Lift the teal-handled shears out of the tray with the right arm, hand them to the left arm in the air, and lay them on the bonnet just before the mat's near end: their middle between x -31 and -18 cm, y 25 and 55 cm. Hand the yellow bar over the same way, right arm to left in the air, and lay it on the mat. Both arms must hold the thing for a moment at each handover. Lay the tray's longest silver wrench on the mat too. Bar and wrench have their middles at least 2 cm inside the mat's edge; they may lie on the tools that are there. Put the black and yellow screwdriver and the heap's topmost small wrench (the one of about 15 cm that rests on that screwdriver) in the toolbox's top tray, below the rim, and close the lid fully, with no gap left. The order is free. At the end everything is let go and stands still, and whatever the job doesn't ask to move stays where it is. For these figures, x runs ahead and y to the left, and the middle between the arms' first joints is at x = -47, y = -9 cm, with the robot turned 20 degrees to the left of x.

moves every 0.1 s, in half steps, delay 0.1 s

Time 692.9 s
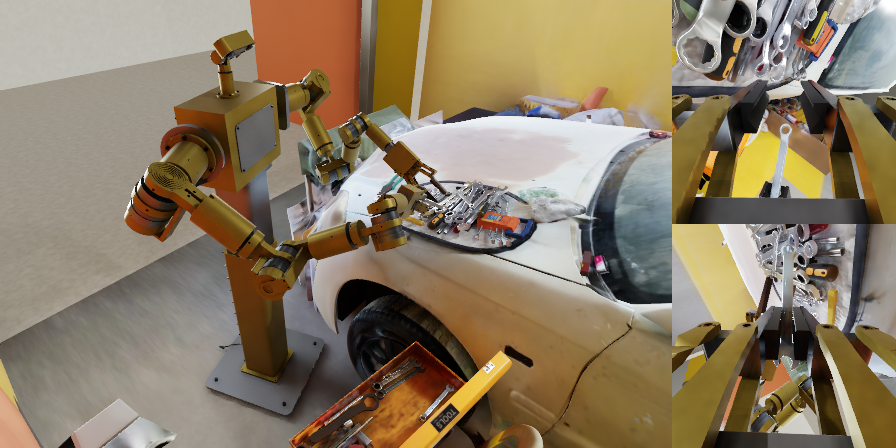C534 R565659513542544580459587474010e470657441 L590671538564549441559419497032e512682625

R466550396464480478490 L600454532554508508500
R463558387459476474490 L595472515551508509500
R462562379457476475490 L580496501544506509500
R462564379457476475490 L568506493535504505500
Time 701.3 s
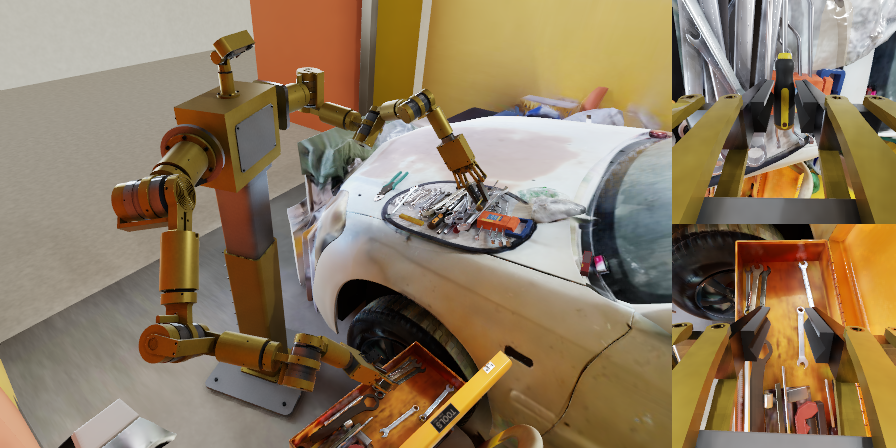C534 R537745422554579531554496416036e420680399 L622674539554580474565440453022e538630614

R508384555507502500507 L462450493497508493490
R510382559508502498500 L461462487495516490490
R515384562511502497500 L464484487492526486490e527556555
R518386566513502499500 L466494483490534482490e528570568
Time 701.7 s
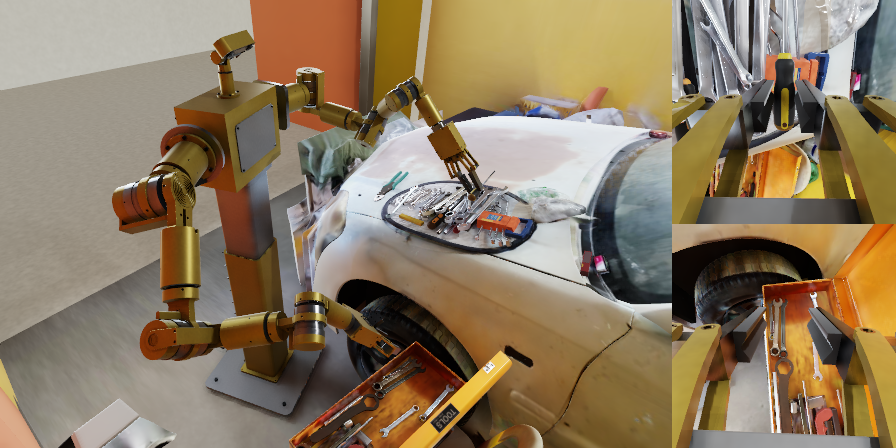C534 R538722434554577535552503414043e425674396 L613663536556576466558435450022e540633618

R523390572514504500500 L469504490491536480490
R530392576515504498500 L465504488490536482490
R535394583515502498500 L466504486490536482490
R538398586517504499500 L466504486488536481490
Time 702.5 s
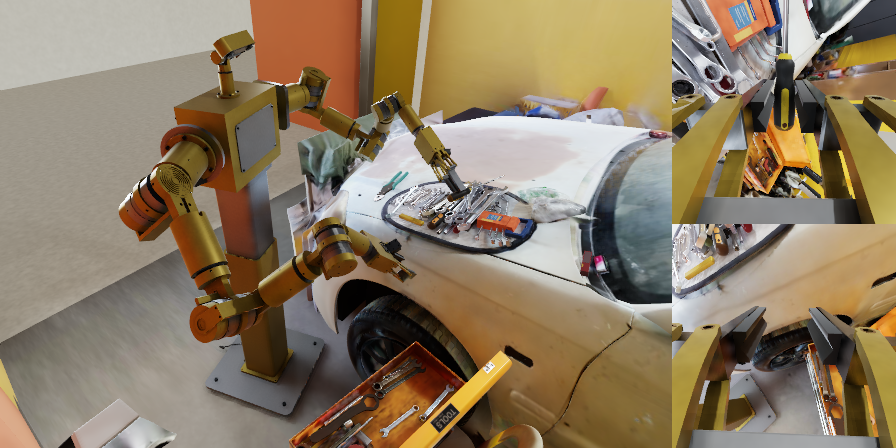C534 R550681466556567549544526414043e450665408 L598660527545551427504417444022e544658644

R545414597522506499500 L479506496494522487490
R544412599522506499500 L488504497495514492490
R544412599523504501500 L496502500499506497490
R542412598523504501500
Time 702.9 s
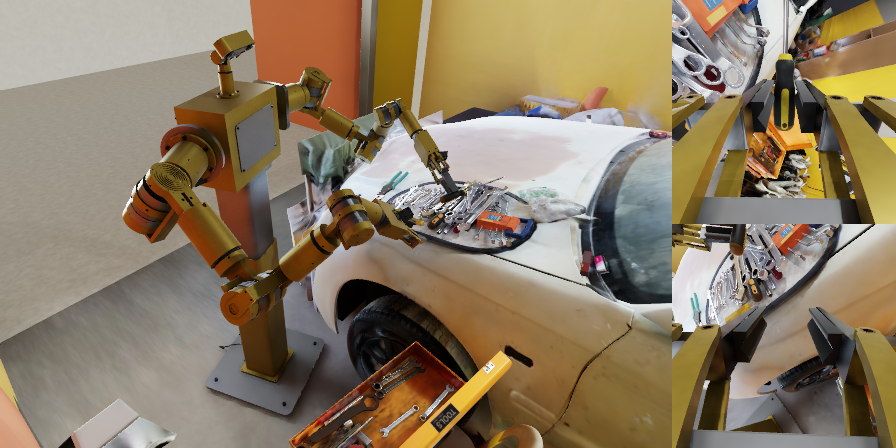C534 R560665485558559556539540417043e462660420 L593661525537544418488415448022e543663652

R541428592519504500500
R540442587514502500500
R544474580512500500500
R549500576507500500500
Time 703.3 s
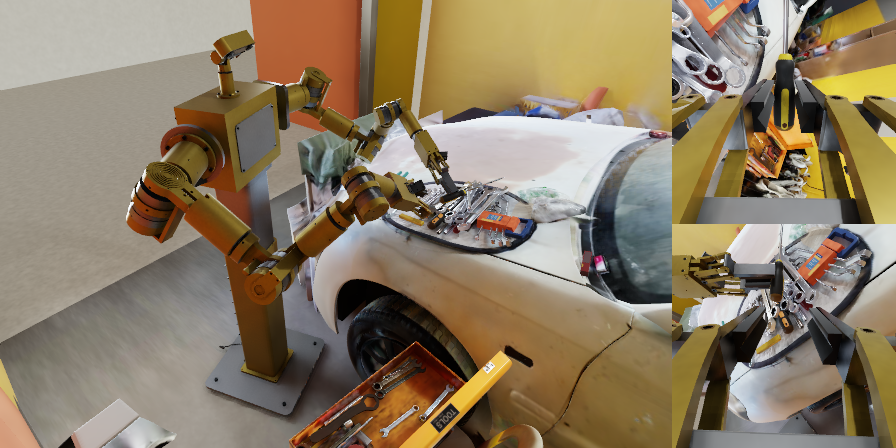C534 R569652502560552561537550422043e469654433 L593661526537545418488415448022e543663652

R547526568
R546534562
R533530545
R519520531
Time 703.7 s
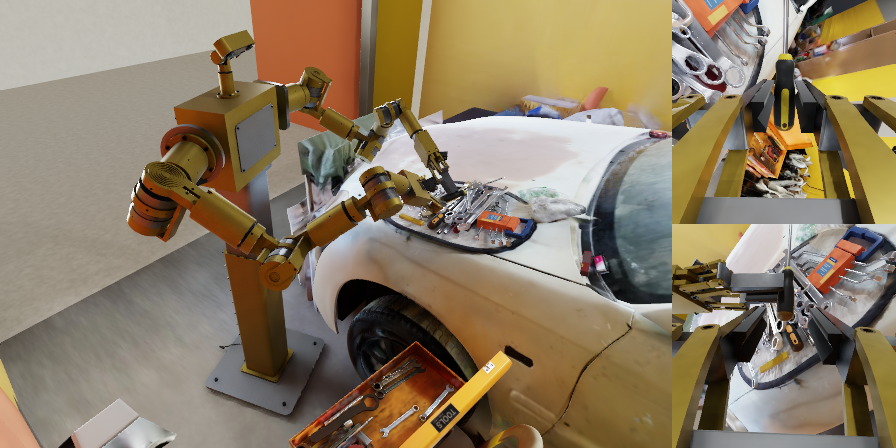C534 R579657515560550562536552423043e472653443 L593661526537545418488415448022e543663652

R508508514
R501502506
hold
hold
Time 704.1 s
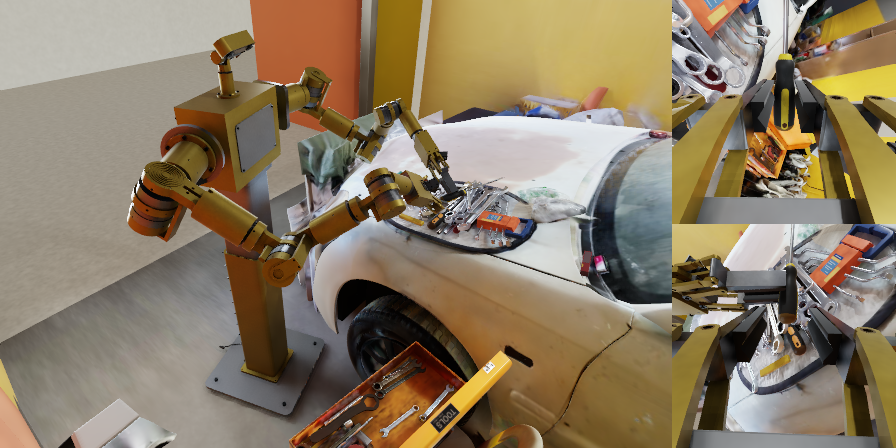C534 R581659517560551562536552423043e473653446 L593661526537545418488415448022e543663652

R508506510502502501500
R515514517501502503500
R521522527501502506500
R526524533500504507500
R521518530
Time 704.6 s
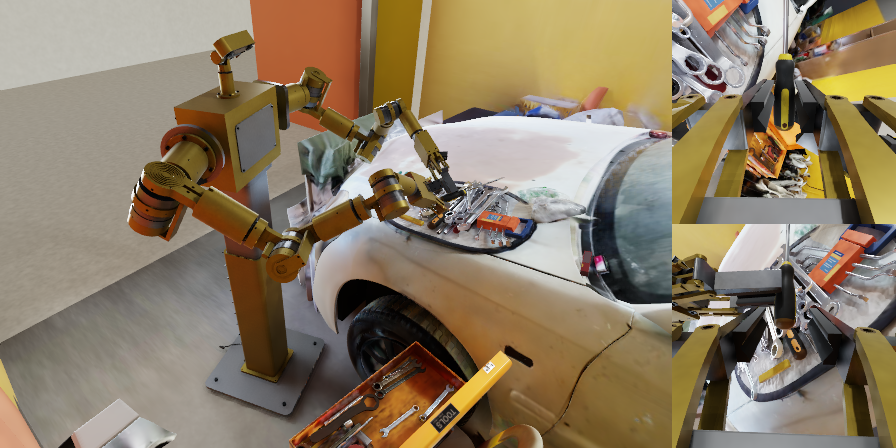C534 R585662521560552561533554422043e474651449 L593661526537545418488415448022e543663652

R516510524
R509506513500500500460
R501502506500500500460
R499500502500500500468
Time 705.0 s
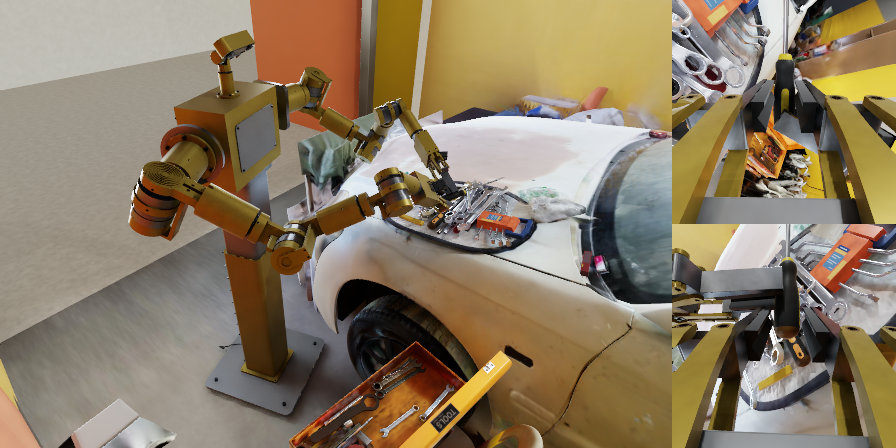C534 R588664524559553561532554422027e475649453 L593661526537545418488415448022e543663652

R500500500500500500478
R500502500500500500478
R500500500500500500478
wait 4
L500500500500500500514
L500500500500500500512
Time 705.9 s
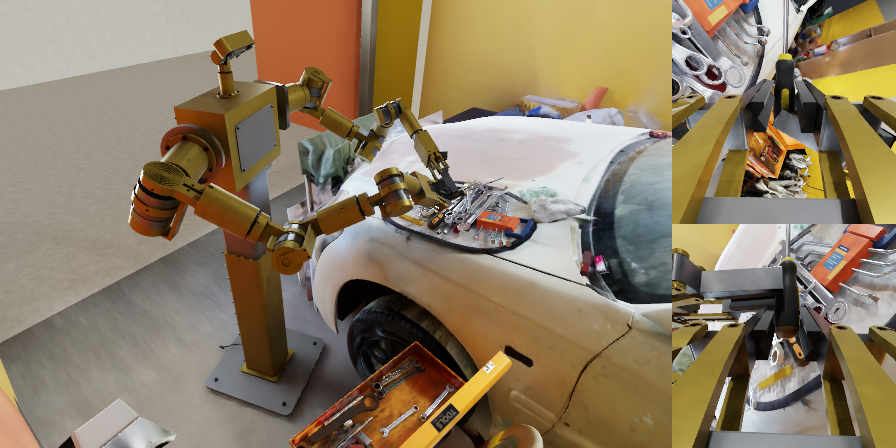C534 R588664524559553561532554422022e475649453 L593661526537545418488415448022e543663652

L500502500500500500509
hold
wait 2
L496494510
L491490518
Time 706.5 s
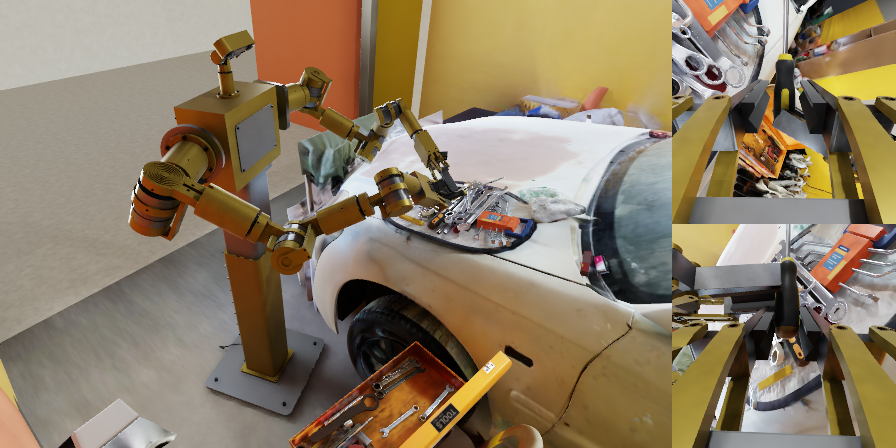C534 R588664524559553561532554422022e475649453 L593661526537545418488415448032e543663652

L484478537
L477468552
R491494492 L476448561498500499520
R484486485 L477432563498500499520
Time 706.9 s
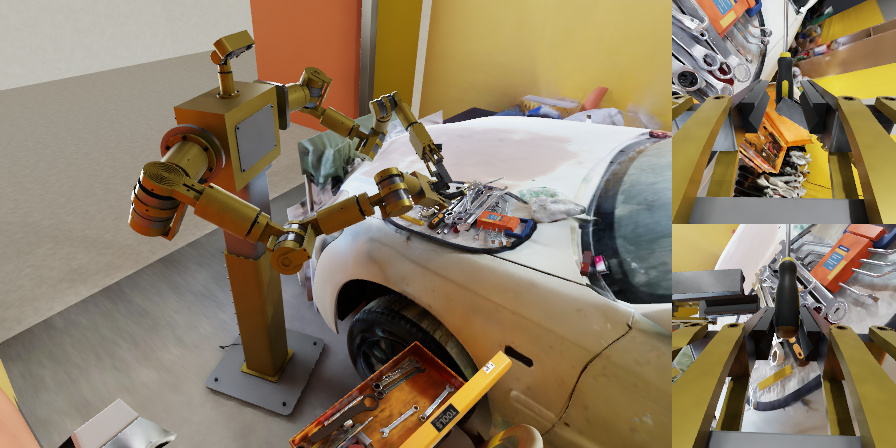C534 R588664524560553561532554422022e474649452 L589656534536545418488415448035e545662657

R471478463 L480426554498500499521
R459472448 L484428544498500499510
R457494430494498498490 L491446530498500499506
R455516422488496500490 L495464518
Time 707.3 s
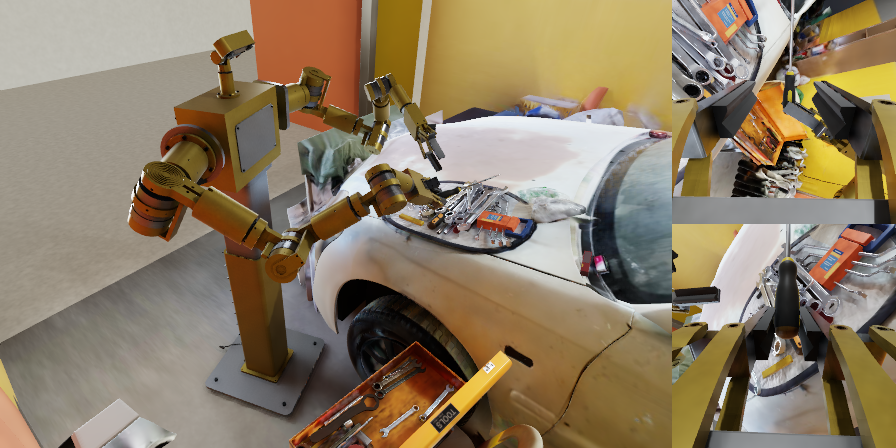C534 R581659517559553561533553422022e473652446 L584643544536545418488415448058e548656661

R451536405483494501490 L497484508
R447546393479492499490 L499494502
R447552386479494499490
R445554385481494500490 Le497504489
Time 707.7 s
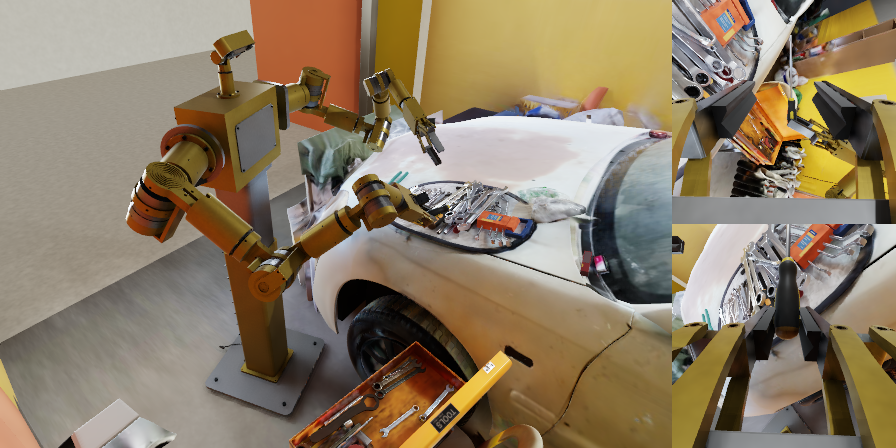C534 R569666499556560558538543418022e468656432 L584640546536544418488415449058e549654661

R444554387481492500490 Le499504487
R443554384480494502490
R445560388480494502490
R448564391479494499490
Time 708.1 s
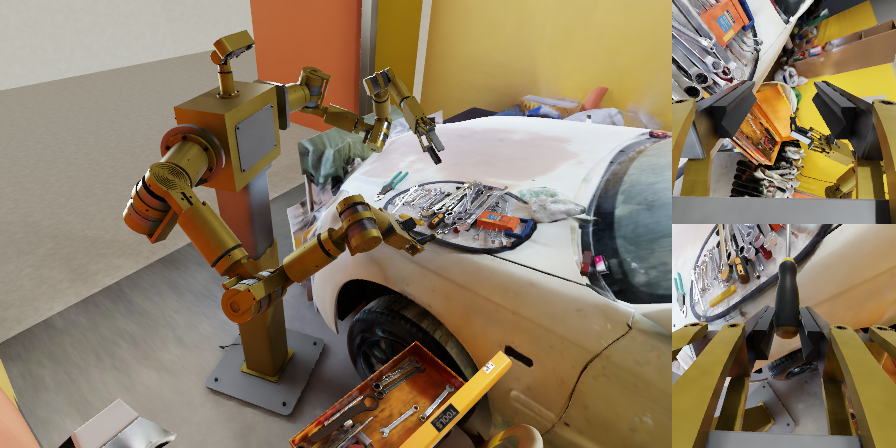C534 R557677477552567552543532416022e460660417 L584639546536544418488415449058e549654660

R450576395481494500490
R451584398482494503490
R455594406485496502490
R461600412485496502490
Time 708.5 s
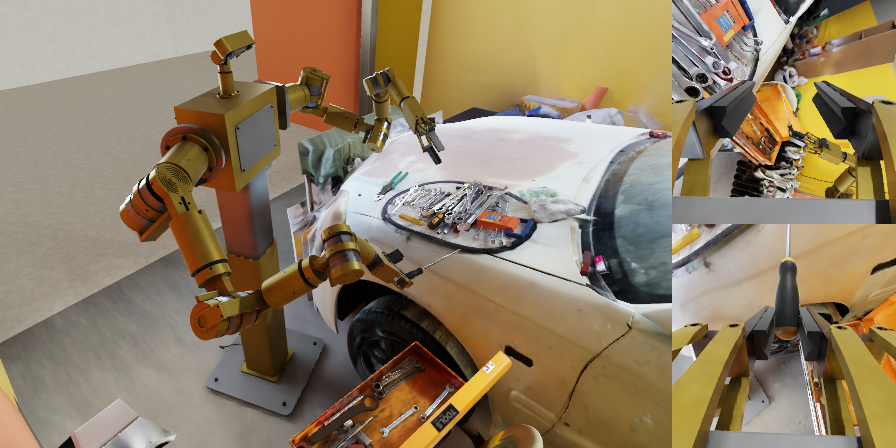C534 R547692457550574546549520415022e448664405 L584640546536544418488415449058e549655660

R465612421486496503490
R469614429489496503490
R472620432491498504490
R474622436491498504490
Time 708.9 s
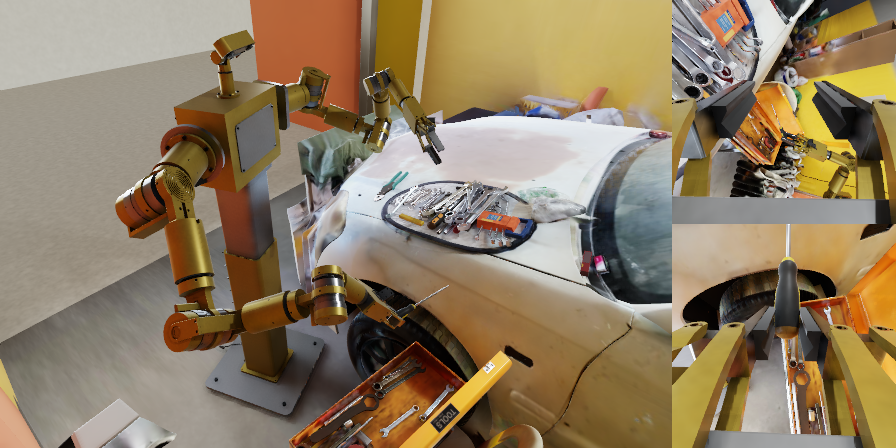C534 R541713441548578540552511416022e436670399 L584639546536544418488415449058e549655660

R475622439491496504490 Le497504489
R473620441492496502490 Le497504489
R473618441492498502490
R473622441491498504490
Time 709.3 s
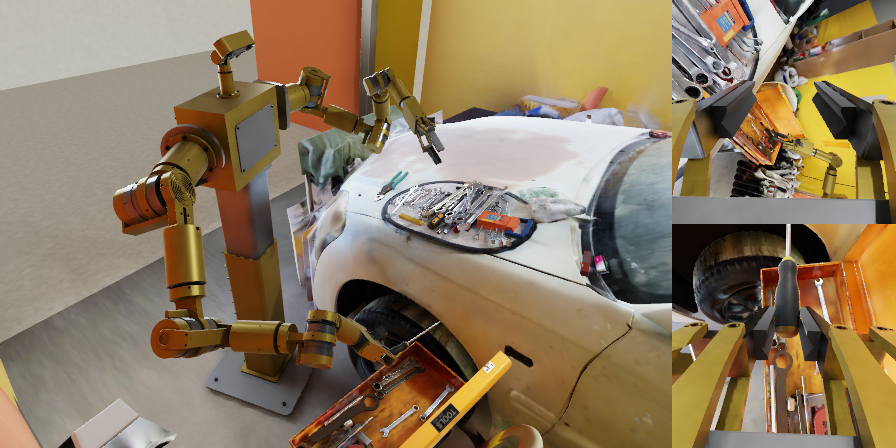C534 R537737428547580536555505417022e427676399 L584639546536544418488415449058e548655659

R480618449493498503490
R483614459494498501490
R494606480
R503598495
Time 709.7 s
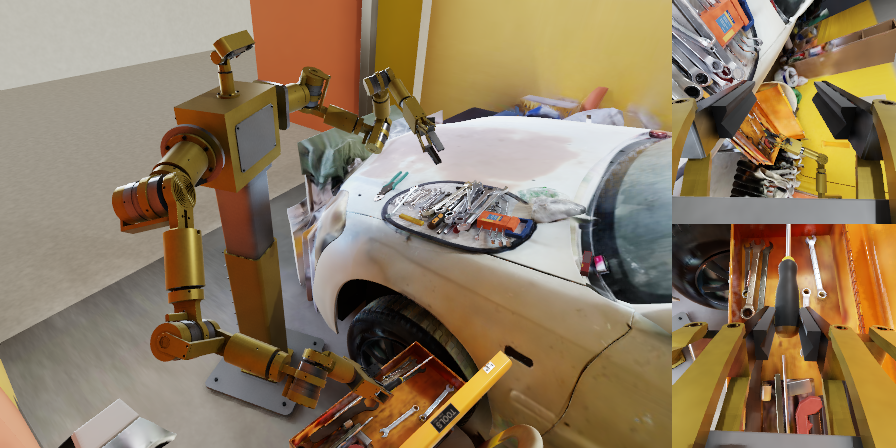C534 R534761417546583532557500418022e425680402 L584639546536544418488415449058e548655659

R512590510
R518584516
R515564517
R512546515
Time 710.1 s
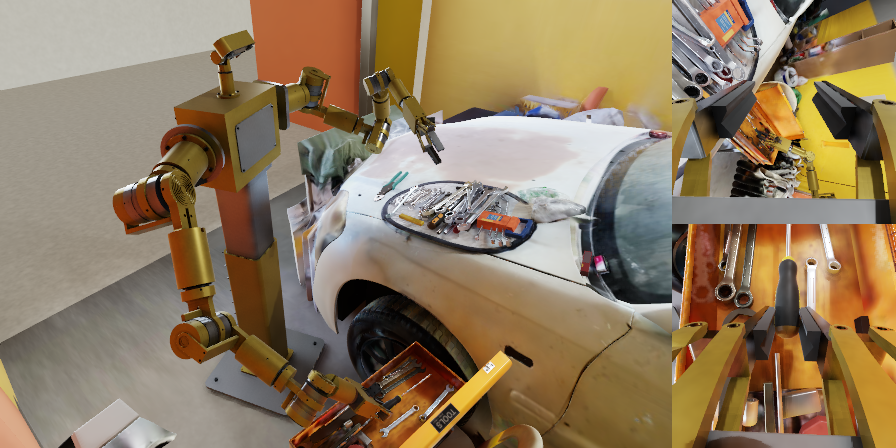C534 R536780417546583532557500418022e431683410 L584639546536544418488415449058e548655659

R507530507
R505518508 Le497504489
R503508502 Le497504489
hold
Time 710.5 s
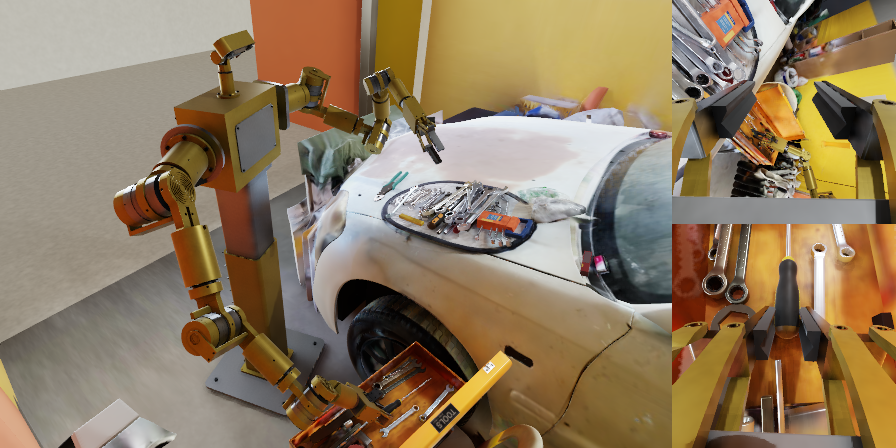C534 R537786418546583533557501418022e436683414 L584639546537544418488415449058e548656658

hold
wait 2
R500500500499500502514
R500500500499500502508
R500500500498500499507
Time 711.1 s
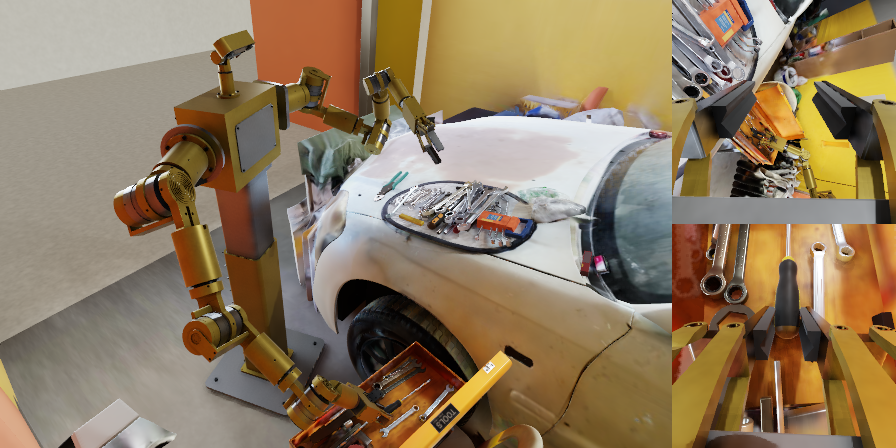C534 R537786418545583532557501418026e436683414 L584639546536544418488415449058e548656658

hold
hold
hold
R497486498
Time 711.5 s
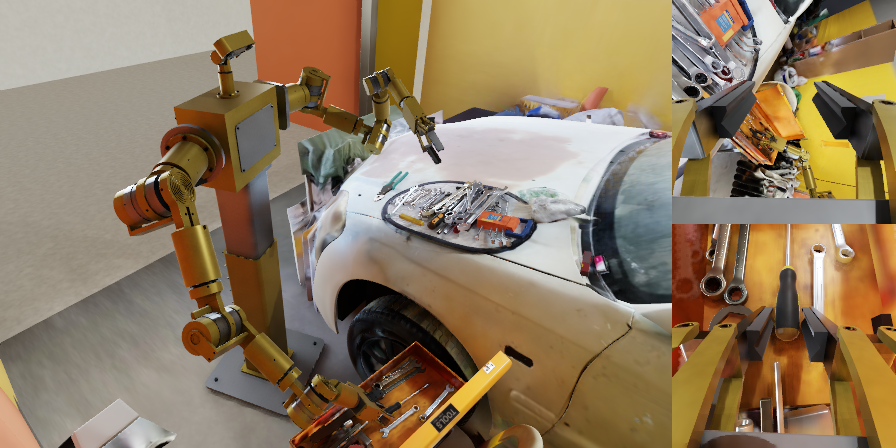C534 R537786418546583532557500418030e435683414 L584639546536544418488415449058e548656658

R492474495
R482452484
R475432480
R469420474494498501500
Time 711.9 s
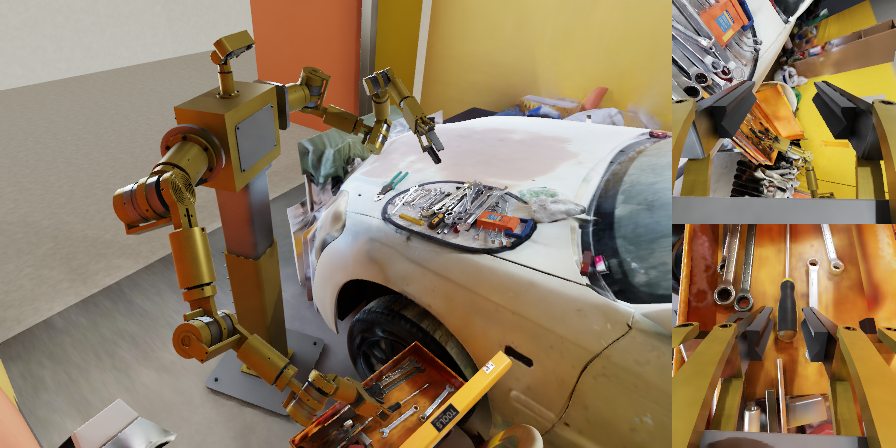C534 R536778418546583532556501417030e430683410 L584639546536544418488415449058e548656658

R469416474489498503500
R474400470478498505516
R475386468471498508516
R483376459466496509515
